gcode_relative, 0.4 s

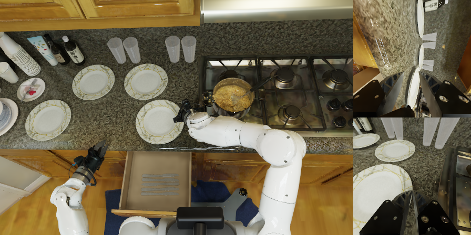R 586 57 94, 65 27 -70, 38 -92 0, 0. L 432 437 69, 90 -27 -34, 33 -10 94, 35. Camera 0 6 1144, 46 7 -88, 0 -100 -8

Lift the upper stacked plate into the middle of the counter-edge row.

T1 G91 G1 X0.9 Y7.2 Z-17.5 A0.1 B-0.1 C-0.1 S0.0
T2 G91 G1 X-4.7 Y-52.6 Z-1.2 A0.2 B-0.4 C-6.2 S33.6
